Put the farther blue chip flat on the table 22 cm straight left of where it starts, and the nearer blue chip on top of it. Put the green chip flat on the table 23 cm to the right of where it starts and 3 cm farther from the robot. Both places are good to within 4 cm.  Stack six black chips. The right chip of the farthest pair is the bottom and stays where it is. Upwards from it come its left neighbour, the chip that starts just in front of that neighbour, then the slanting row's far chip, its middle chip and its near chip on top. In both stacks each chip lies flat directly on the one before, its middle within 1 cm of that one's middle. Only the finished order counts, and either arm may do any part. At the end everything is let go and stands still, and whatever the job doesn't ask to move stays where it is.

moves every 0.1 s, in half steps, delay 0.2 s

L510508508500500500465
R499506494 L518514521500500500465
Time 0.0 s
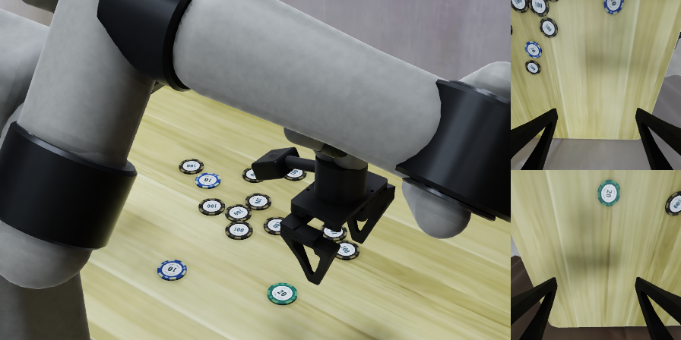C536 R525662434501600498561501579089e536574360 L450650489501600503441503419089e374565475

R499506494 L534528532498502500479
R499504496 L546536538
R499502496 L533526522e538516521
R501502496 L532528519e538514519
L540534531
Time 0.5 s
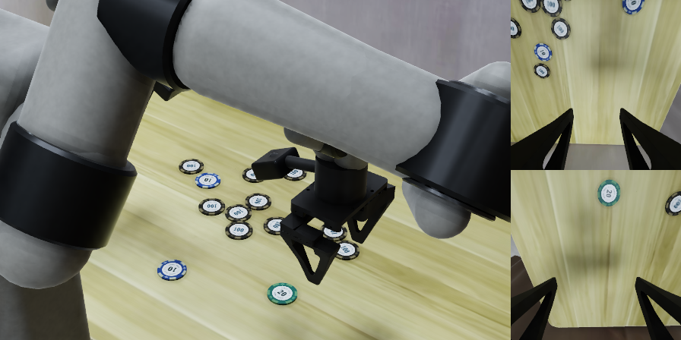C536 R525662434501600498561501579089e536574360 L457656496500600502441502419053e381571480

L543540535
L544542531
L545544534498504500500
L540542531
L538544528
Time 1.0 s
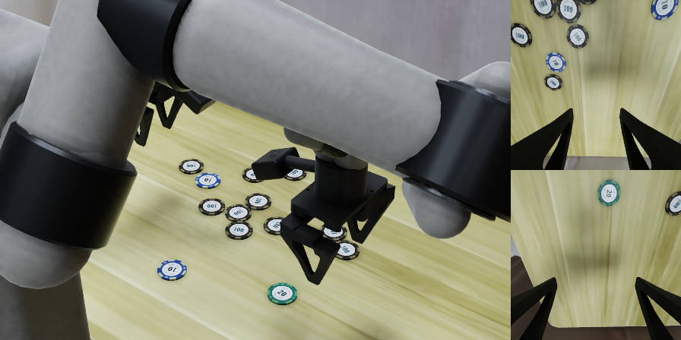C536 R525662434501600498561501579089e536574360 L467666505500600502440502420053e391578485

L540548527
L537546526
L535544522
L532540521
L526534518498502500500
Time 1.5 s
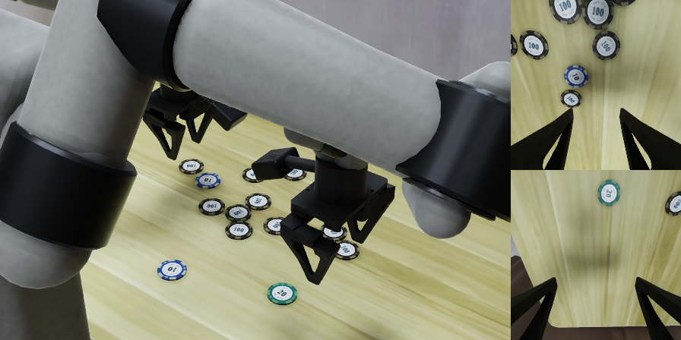C536 R525662434501600498561501579089e536574360 L476677512500600502440502420053e401587487

L520524511
L514520510
L512518510
L510516508
L507512507498502500500
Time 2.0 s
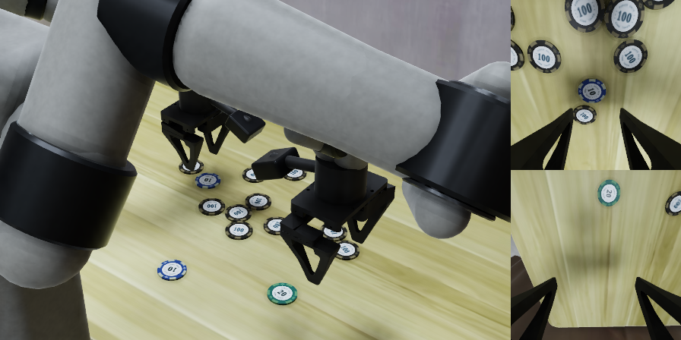C536 R525662434501600498561501579089e536574360 L481684516501600501439501421053e407593487

L505506503
L501506504
L498508502
L498510502
L498510502
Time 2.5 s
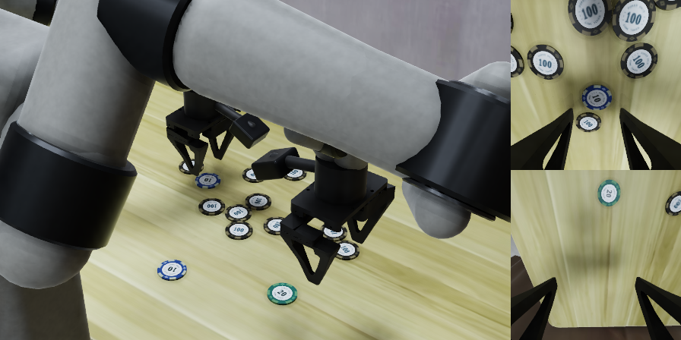C536 R525662434501600498561501579089e536574360 L482687516501600500438501421053e409595487

L501510504
L501504506
L503500506
L501498506
L501498506
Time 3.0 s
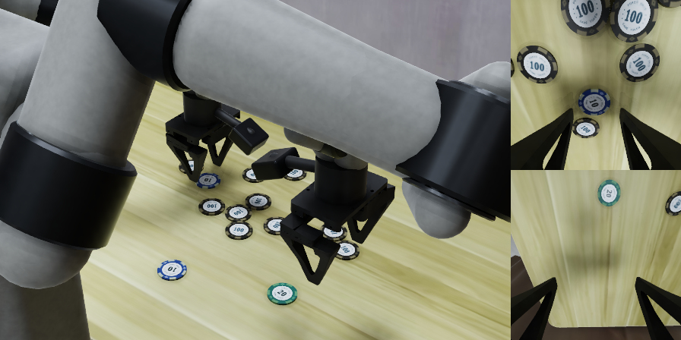C536 R525662433501600498561501579089e536574360 L481689516500600500438500421053e409597487

L501498506
L501498506
L501498506
L501498504
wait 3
L502506500
L504512497
L504516497
L503518495
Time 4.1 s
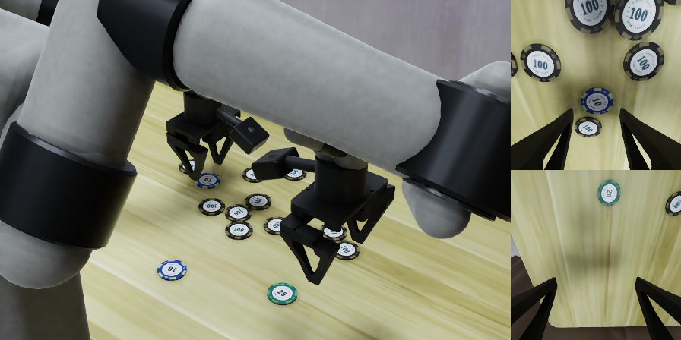C536 R525662433501600498561501579089e536574360 L482689517500600501438501421053e409597487

L502516498
L502512498
L500510498
L500508498
L500504498500500500480
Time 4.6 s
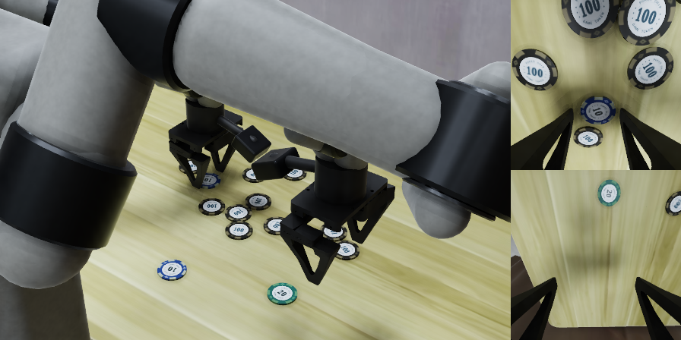C536 R525662433501600498561501579089e536574360 L482693516500600501438501421053e411599487

L500502500500500500480
L500500500500500500490
L500500498498500500495
L500500498498500500494
L498502498498498502495
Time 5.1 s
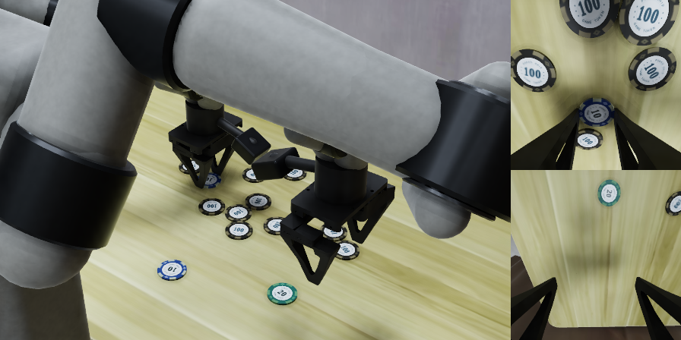C536 R525662433501600498561501579089e536574360 L482693516500600501438501421039e411599487

L500490498500500502505
L499478496
L479470508498508500500
L454466527498514502500
L429478544501512504500
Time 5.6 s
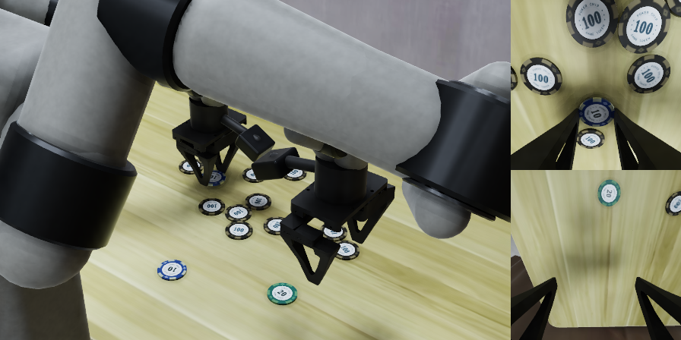C536 R525662433501600498561501579089e536574360 L485689516502600500435502424039e409598487

L423486545501510504500
L428490540499512504500
L428492542499512504500
L427494546500510502500
L424496549500510502500
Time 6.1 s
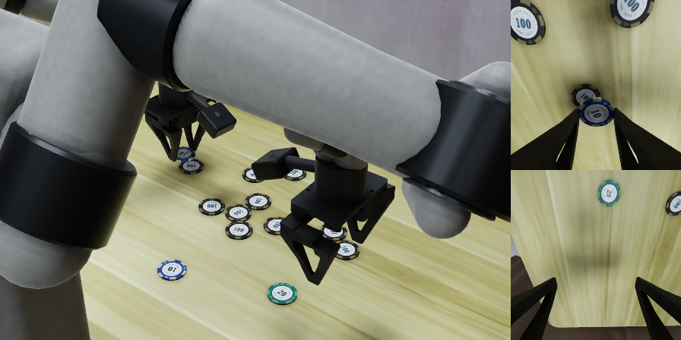C536 R525662433501600498561501579089e536574360 L469686525501600499426501433039e400591487

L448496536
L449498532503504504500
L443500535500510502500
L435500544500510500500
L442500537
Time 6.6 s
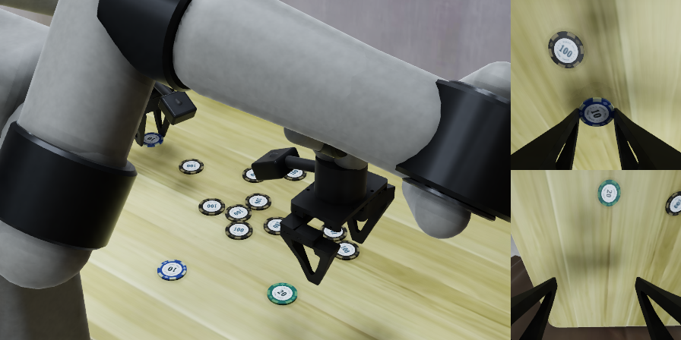C536 R525662433501600498561501579089e536574360 L457684533501600499420501440039e394588487

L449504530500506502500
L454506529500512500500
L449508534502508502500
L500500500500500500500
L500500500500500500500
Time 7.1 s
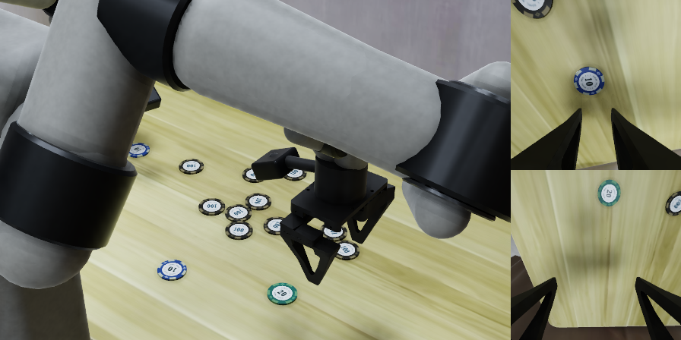C536 R525662433501600498561501579089e536574360 L445685542501600500416501446033e391588486

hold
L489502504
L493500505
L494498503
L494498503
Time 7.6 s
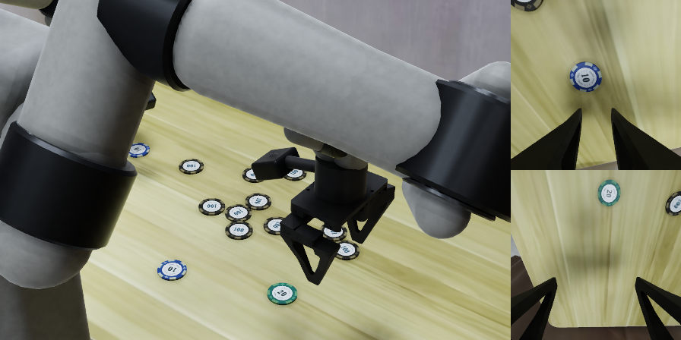C536 R525662433501600498561501579089e536574360 L445685542501600500415501447033e391588486

L496498503
L509500494500498502521
L520498486500496502521
L519500484500498500512
L519502480
L517504483498498502500
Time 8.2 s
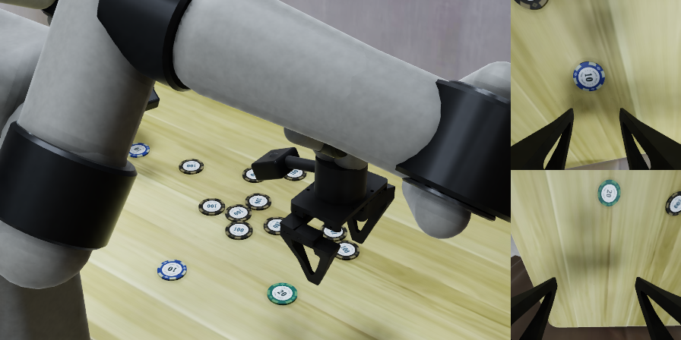C536 R525662433501600498561501579089e536574360 L447685541501600501416501445053e391588486

L521504482
L521502484
L512504486
L504508489
L501512492
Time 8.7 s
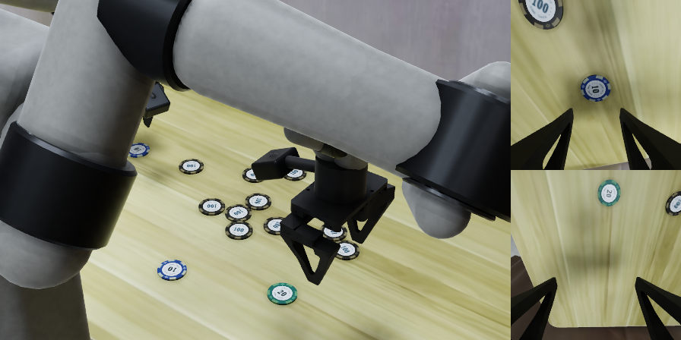C536 R525662433501600498561501579089e536574360 L450685539500600502417501445053e392588486

L503514493
L503516495
L501516494
L501512494
L501506496
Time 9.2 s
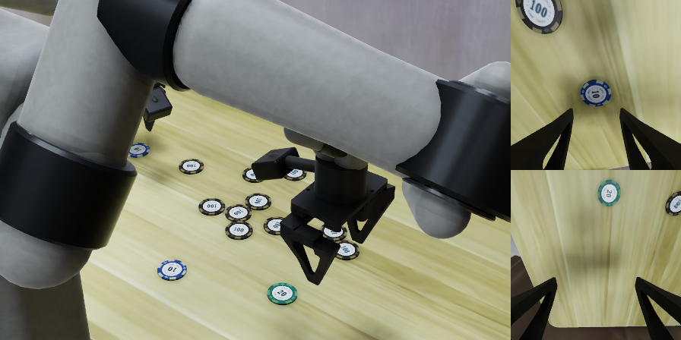C536 R525662433501600498561501579089e536574360 L450687539500600500417500444053e393589487

L504502497
L504502497
L504502497
L504502497
L504502499
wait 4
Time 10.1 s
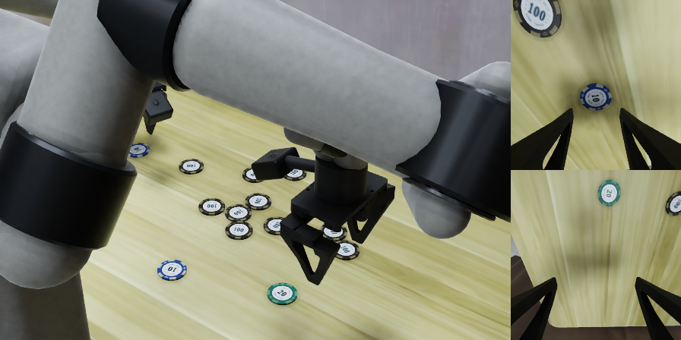C536 R525662433501600498561501579089e536574360 L451688538500600500417500445053e393590487

L502508498
L505514495
L507520493
L507520495
L504518497
L502516498
L500510500
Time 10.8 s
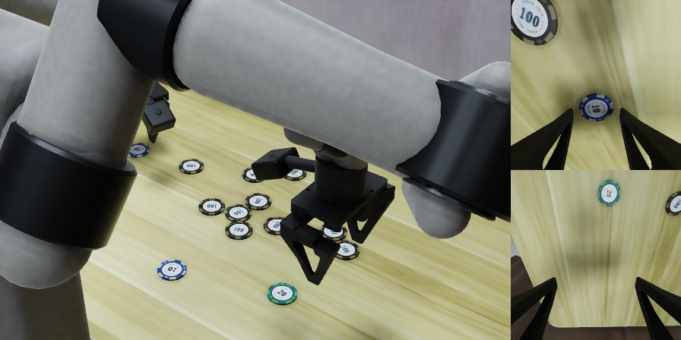C536 R525662433501600498561501579089e536574360 L452692537500600500417500445053e395592487

L500506502
L500504502500498500480
L500504500500498500480
L500504498500498500489
L500504498500498500495
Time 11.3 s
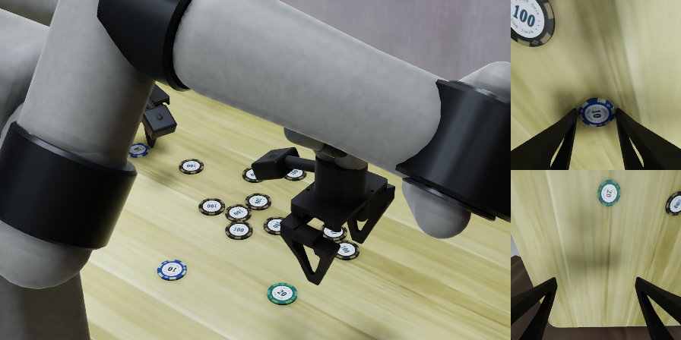C536 R525662433501600498561501579089e536574360 L452693537500600501417500444039e395593487

L500504498500500500495
L499504496500500500495
L499492496498500500504
L500480498
L483466509
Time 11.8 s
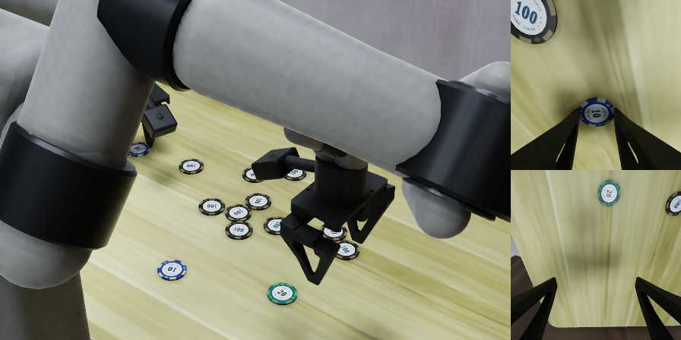C536 R525662433501600498561501579089e536574360 L453693538500600501417501444039e395592487

L463458521
L444464537
L443478535
L451486531
L464488523
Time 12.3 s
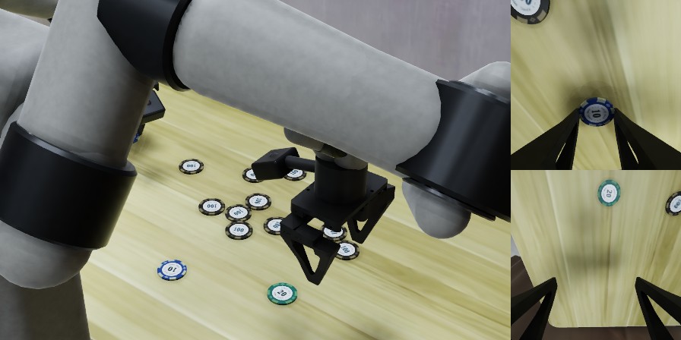C536 R525662433501600498561501579089e536574360 L446687542500600500417500444039e392590486

L471496518
L476500515
L476500515
L482498513
L488494514
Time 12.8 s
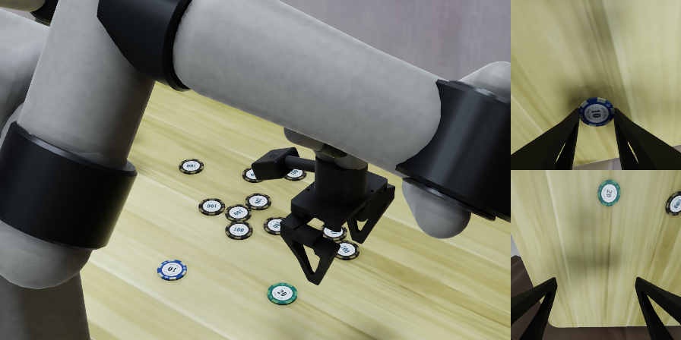C536 R525662433501600498561501579089e536574360 L439688545500600499417499444039e391589486

L494498511
L497502507
L497506505
L503506504
L507504503
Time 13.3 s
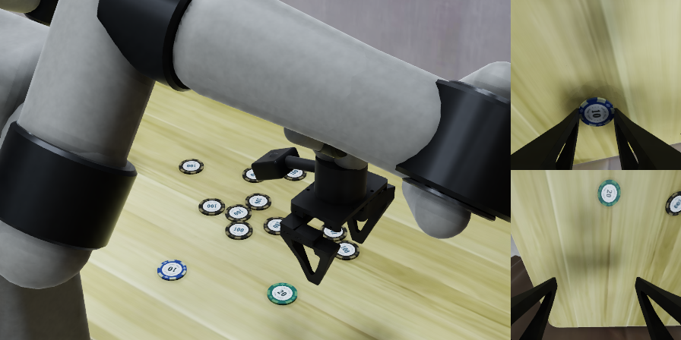C536 R525662433501600498561501579089e536574360 L436689546499600500418499443039e391590486

L505498503
L505494505
L503494506
L503494506
L503494504
L503494504
L500496502
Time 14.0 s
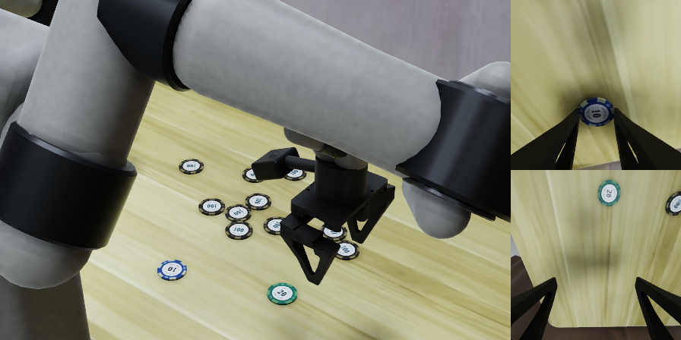C536 R525662433501600498561501579089e536574360 L437691546499600500417499444039e391591486

hold
L500502502
L500508502
L502510502
L504512497
L501510496
L500508498
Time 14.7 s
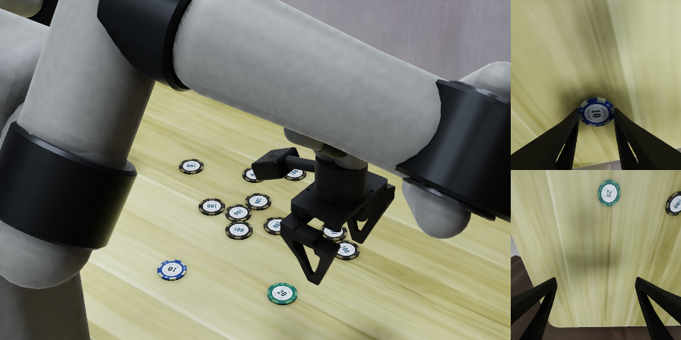C536 R525662433501600498561501579089e536574360 L437691547499600500417500444039e392592486

L500504500
hold
L502502500500500500528
L502502500500500500528
L502492500500500500518
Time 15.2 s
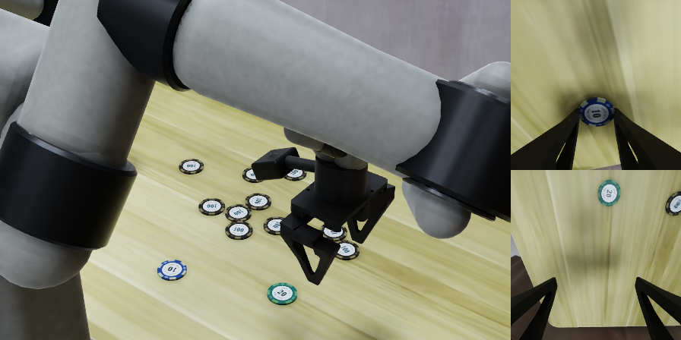C536 R525662433501600498561501579089e536574360 L437692547499600500417500444048e392592486

L500480500
L517470495502508502489
L533464492505514503489
L550472485503514504493
L558484481503514504500
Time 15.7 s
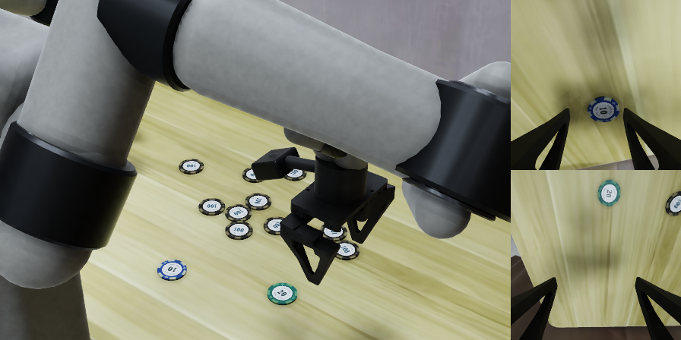C536 R525662433501600498561501579089e536574360 L442688546501600502414502449054e393591487

L561490479503512504500
L569494475501512504500
L567494480503512504500
L569494479503514504500
L567496480503512504500
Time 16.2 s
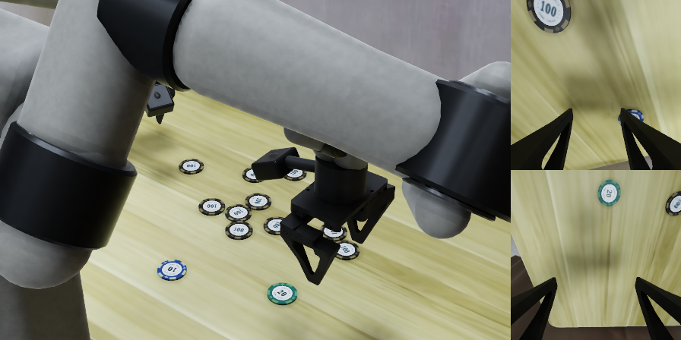C536 R525662433501600498561501579089e536574360 L458684542500600505409502458054e398591487

L569498477503512504500
L567498480503512504500
L568498481503512504500
L570500481503512504500
L572498481503512504500
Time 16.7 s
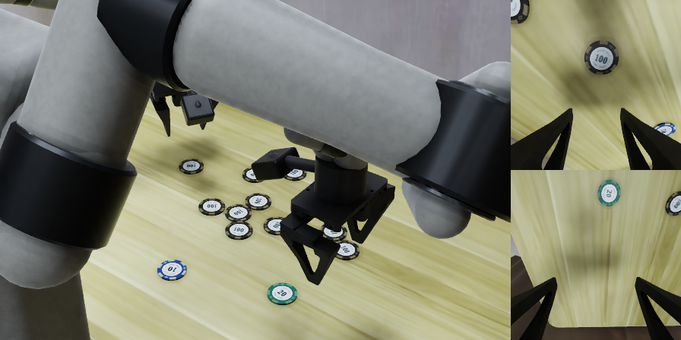C536 R525662433501600498561501579089e536574360 L475684537499600508405502469054e408593488

L572498481502512502500
L571500479502512502500
L569500479503512504500
L569504477501514504500
L563504478500512502500
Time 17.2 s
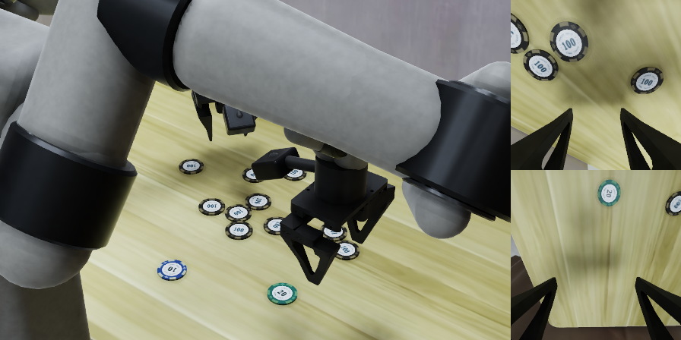C536 R525662433501600498561501579089e536574360 L493684534499599511402501478054e421597486

L551504480500510502500
L536506485501508504500
L526508489503508504500
L523508490503510504500
L521506490500510502500
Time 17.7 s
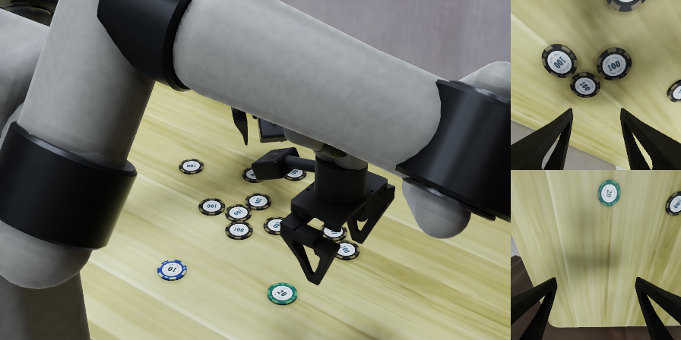C536 R525662433501600498561501579089e536574360 L505685531499599514401501487054e433598483

L519504492500506500500
L513502494
L507508495
L502510500
L498514498
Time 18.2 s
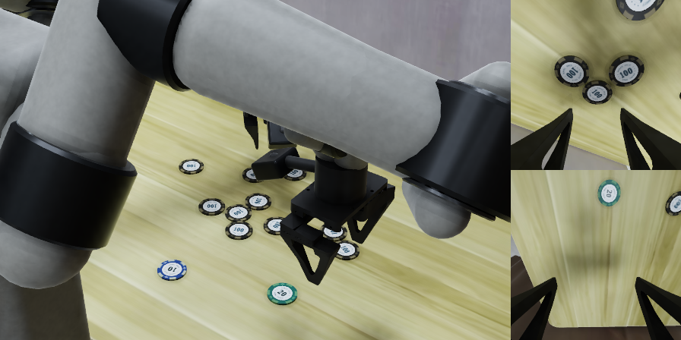C536 R525662433501600498561501579089e536574360 L509686529499599515400500492054e438599481

L500512498
L502512498
L502506498
L501502496
hold
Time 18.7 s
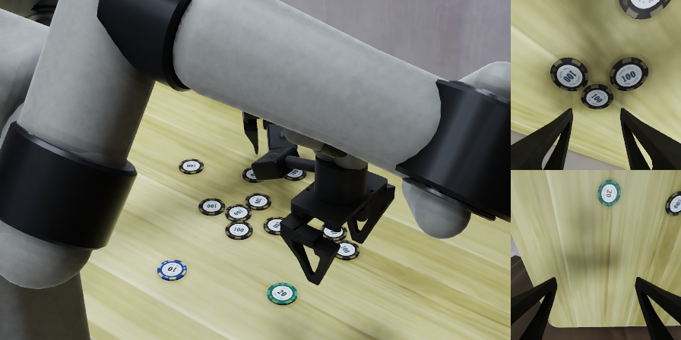C536 R525662433501600498561501579089e536574360 L509688529499599515400500492054e439600480

hold
hold
hold
hold
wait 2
L498506500
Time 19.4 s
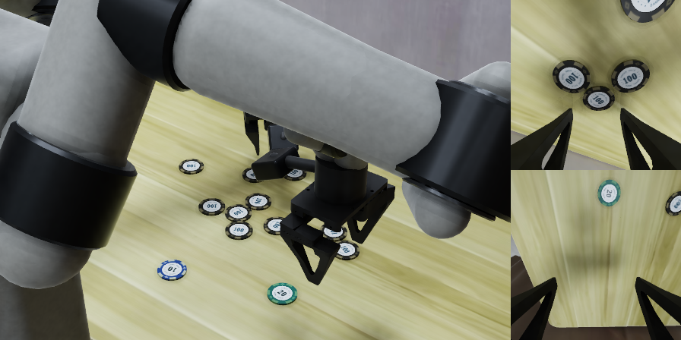C536 R525662433501600498561501579089e536574360 L509688529499599514400500492054e440600480

L498512500500502500500
L498516502
L500516500
L504512497
L504512497
L502510498
L502510498
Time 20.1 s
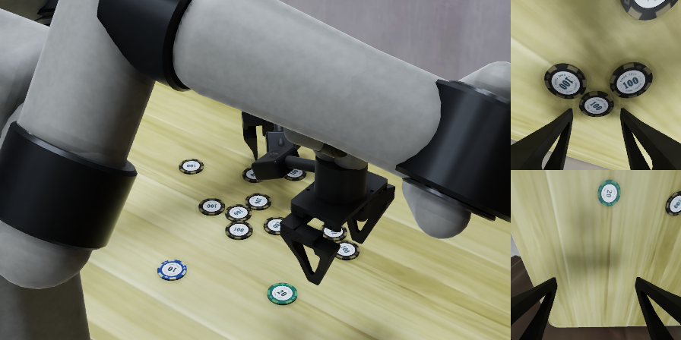C536 R525662433501600498561501579089e536574360 L508691530499599515400500493054e441602479

L502508498
L502506498
L502504498500500500479
L502502500500500500479
L500502500500500500490
